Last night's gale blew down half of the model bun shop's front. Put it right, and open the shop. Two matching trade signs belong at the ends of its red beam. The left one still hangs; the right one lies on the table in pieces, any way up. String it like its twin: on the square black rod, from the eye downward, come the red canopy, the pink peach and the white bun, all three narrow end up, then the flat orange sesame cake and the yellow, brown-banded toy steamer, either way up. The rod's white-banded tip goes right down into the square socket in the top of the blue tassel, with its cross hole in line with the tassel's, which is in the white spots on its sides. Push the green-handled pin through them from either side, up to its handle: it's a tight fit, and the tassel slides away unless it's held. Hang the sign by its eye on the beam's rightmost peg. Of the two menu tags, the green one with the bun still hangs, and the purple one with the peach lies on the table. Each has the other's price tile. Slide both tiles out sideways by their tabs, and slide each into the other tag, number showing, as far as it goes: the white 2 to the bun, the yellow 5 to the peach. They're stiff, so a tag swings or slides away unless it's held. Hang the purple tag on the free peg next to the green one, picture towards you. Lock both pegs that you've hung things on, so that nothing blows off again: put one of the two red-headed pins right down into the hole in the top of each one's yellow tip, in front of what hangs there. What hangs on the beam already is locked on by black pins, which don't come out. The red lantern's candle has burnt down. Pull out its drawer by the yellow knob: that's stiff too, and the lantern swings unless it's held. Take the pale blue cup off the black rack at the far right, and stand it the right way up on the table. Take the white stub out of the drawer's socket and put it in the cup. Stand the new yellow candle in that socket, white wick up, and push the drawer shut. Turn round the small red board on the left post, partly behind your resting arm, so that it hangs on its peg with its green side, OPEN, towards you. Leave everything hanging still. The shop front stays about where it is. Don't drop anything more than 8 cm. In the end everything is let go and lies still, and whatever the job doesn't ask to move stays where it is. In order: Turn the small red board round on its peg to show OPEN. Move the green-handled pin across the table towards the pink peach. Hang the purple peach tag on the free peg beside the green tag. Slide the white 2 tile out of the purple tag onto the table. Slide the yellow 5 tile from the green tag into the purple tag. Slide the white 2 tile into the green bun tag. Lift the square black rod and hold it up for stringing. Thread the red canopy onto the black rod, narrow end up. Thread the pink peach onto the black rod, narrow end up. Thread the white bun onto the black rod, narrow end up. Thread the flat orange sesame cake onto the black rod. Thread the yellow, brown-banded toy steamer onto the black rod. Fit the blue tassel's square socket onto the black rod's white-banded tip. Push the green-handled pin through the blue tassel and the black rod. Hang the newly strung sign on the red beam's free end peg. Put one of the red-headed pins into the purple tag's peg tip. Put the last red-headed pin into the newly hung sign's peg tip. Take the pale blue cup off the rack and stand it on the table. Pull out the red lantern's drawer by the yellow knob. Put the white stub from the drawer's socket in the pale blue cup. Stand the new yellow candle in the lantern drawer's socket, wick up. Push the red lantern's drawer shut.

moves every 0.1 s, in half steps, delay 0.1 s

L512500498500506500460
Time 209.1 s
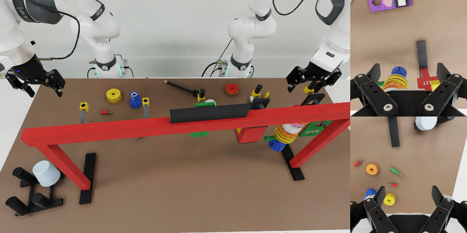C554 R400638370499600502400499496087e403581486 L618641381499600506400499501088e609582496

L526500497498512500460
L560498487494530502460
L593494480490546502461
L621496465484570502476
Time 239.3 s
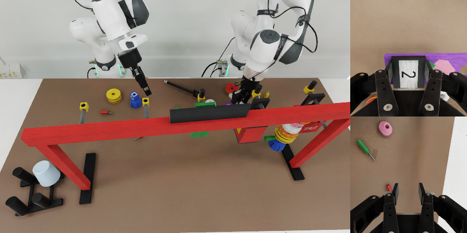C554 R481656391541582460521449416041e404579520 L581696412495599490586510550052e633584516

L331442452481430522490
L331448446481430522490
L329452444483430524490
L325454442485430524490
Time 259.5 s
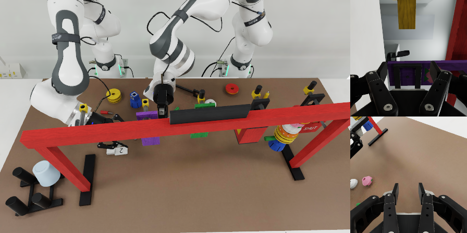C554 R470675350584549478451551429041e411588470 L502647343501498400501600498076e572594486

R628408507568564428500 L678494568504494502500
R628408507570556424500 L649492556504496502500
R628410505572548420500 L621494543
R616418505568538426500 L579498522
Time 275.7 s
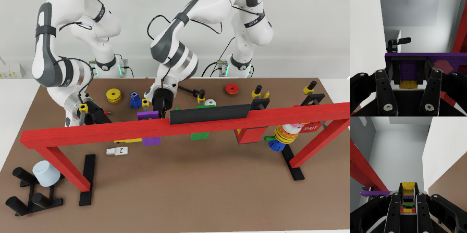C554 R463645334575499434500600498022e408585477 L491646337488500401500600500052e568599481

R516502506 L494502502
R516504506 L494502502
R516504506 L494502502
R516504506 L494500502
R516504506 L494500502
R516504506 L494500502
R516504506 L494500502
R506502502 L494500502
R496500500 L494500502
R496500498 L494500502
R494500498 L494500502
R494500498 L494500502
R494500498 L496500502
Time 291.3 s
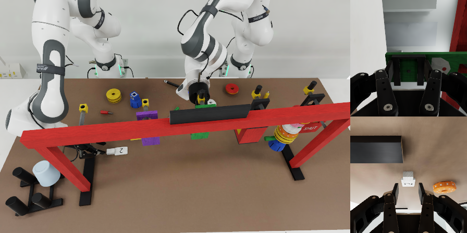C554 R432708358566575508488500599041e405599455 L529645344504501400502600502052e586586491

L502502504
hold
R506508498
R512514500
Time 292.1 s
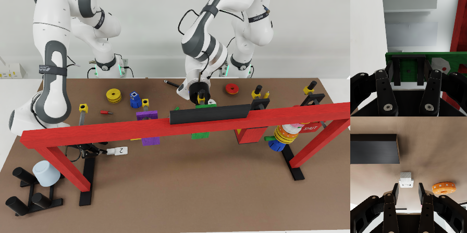C554 R434710359566575509487499599041e405599455 L530645344504502400502600502052e587586492

R524532489
R518528486
R514526482
R512526482
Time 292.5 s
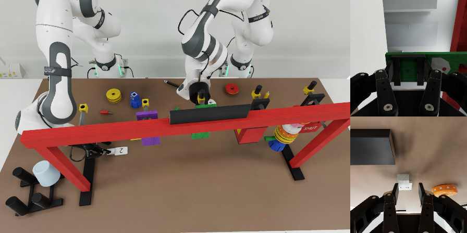C554 R436712361565575510487499599041e406599455 L530645344504502400502600502052e587586492

R510524480
R510524480
R510522480
R510522480
R512524480496502498460
R512524480496502496460
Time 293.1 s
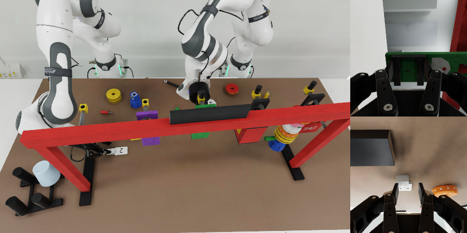C554 R436712360565575509487499599040e406599455 L530645344504502400502600502052e587586492

R510520484498502498460
R506510488498500498477
R502510490500500500478
R502510492500500500478
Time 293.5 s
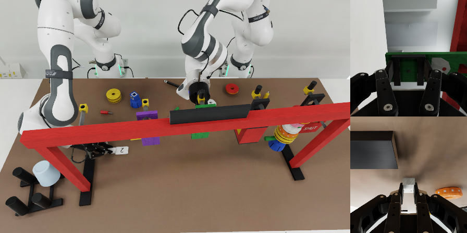C554 R437714359566575508488500599022e406600454 L530645344504502400502600502052e587586492

R502500492
R500488494
R506468494496498498490
R510448494492498496490
R532414493476496489490
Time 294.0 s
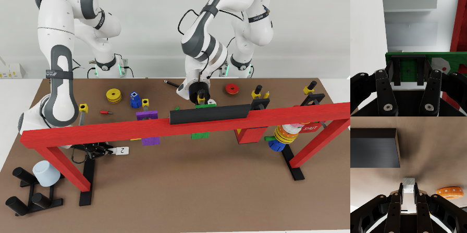C554 R438713358566575507488501599022e407599454 L530645344504502400502600502052e587586492

R554384495462496481490
R584354500439494475490
R606338513423494470490
R619334525411496472490
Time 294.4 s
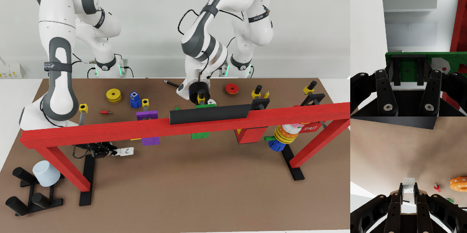C554 R448702352574567494486523596022e407596458 L530645344504502400502600502052e587586492

R623336535407498474490
R621338539402502482490
R619342537402504486490
R617342533400510492490
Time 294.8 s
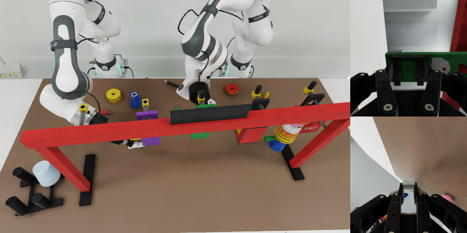C554 R471678350582542462495573568022e410587473 L530645344504502400502600502052e587586492

R617342529400514494490
R611346523404518498490
R606350517408520502490
R584370502426520502490
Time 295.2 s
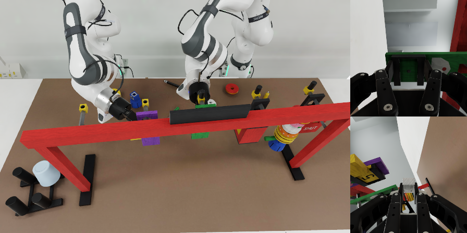C554 R491659351578514440501597524022e413584481 L530645344504502400502600502052e587586492

R564386488440518503490
R535412469460512501490
R517432454474506499490
R507452450486502500490
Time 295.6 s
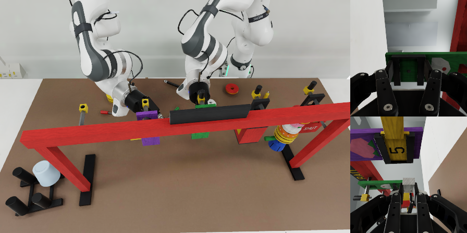C554 R500649350574501433500600502022e415584482 L530645344504502400502600502052e587586492

R505464450492502498490
R501470458494502498490
R499470468494500498490
R497470478494500498490
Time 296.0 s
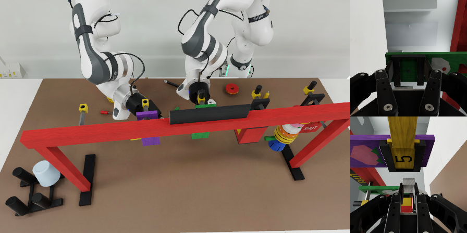C554 R501648345573500432500600500022e416585479 L530645344504502400502600502052e587586492

R494468486494500498490
R494468490494500498490
R492466492494500498490
R492466492494500498490
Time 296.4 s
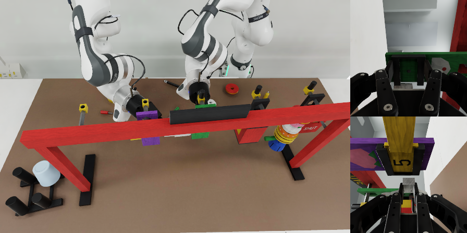C554 R501648343573500432500600500022e417586477 L530645344504502400502600502052e587586492

R492470494
R494478498
R498488504
R500492508
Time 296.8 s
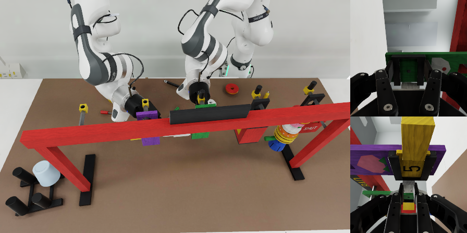C554 R501645341573498431501600498022e417586477 L530645344504502400502600502052e587586492

R500496510
R500496510
R500496510
R500498510
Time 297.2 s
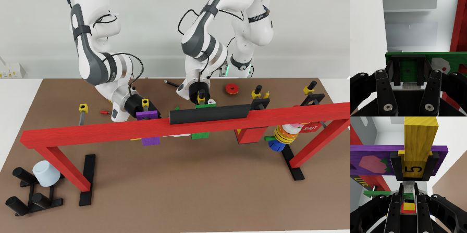C554 R501644341573497431501600497022e417586477 L530645344504502400502600502052e587586492

R498498508
R498500508
R498502508
R498502506
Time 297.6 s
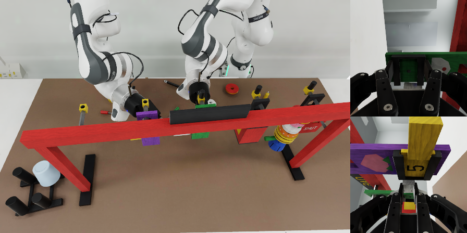C554 R501644342573497432501600497022e416586478 L530645344504502400502600502052e587586492

R498502504
hold
hold
hold
